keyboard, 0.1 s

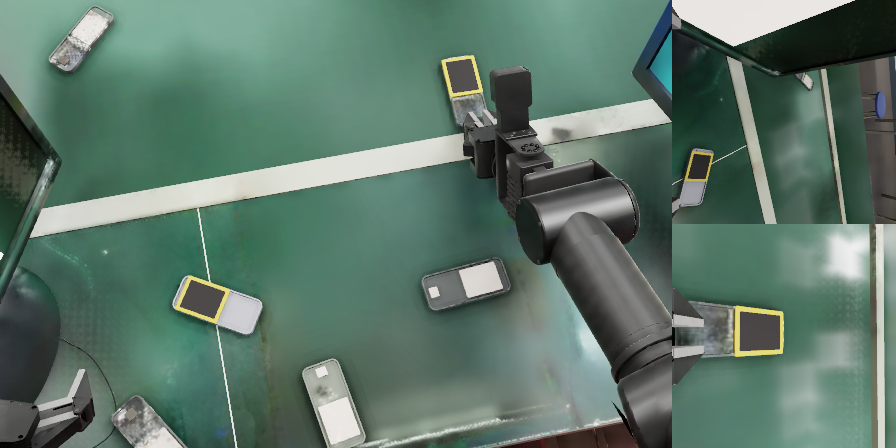R 205 1105 567, -14 66 74, 98 0 18, 15. L -302 859 173, 7 57 82, 100 1 -8, 107. Camera 1131, 0 94 35, 100 0 0

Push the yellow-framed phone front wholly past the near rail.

R> w2 x1
